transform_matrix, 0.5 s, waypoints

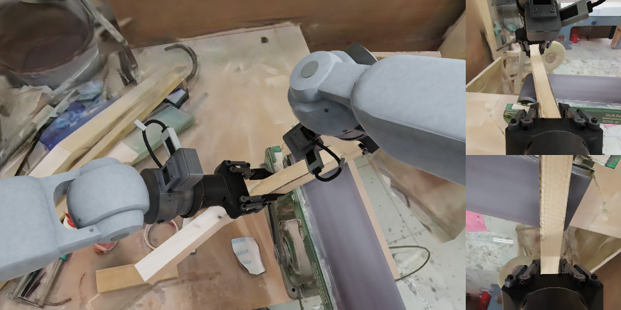R 428 -322 317, 18 -52 -83, 94 34 -2, 28. L 360 -127 324, 13 -83 -55, -99 -15 0, 37. Camera 168 -16 883, 43 -7 -90, -16 -99 0
right matrix: -0.293 0.940 0.175 0.428 0.782 0.341 -0.522 -0.322 -0.550 -0.016 -0.835 0.317; gripper: 0.028
left matrix: 0.082 -0.989 0.127 0.360 -0.541 -0.151 -0.827 -0.127 0.837 -0.001 -0.548 0.324; gripper: 0.037

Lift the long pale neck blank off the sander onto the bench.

right matrix: -0.362 0.901 0.238 0.549 0.746 0.433 -0.506 -0.267 -0.559 -0.005 -0.829 0.324; gripper: 0.000
left matrix: 0.129 -0.970 0.205 0.458 -0.533 -0.242 -0.811 -0.082 0.836 -0.004 -0.548 0.332; gripper: 0.000
